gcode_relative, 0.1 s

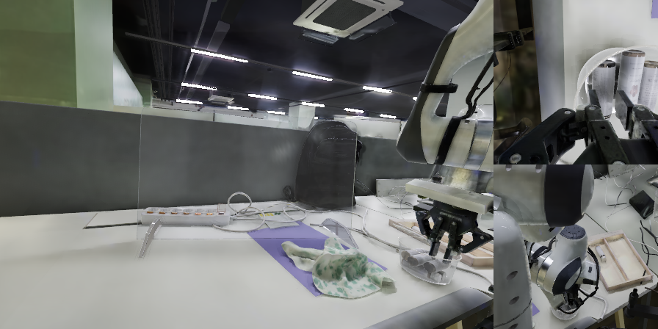R 292 -315 67, 9 0 -100, 100 -3 9, 24. Camera 51 318 308, 91 -39 -11, -39 -92 6

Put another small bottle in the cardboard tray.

G91 G1 X0.4 Y0.1 Z-0.4 A0.0 B0.0 C0.0 S24.2
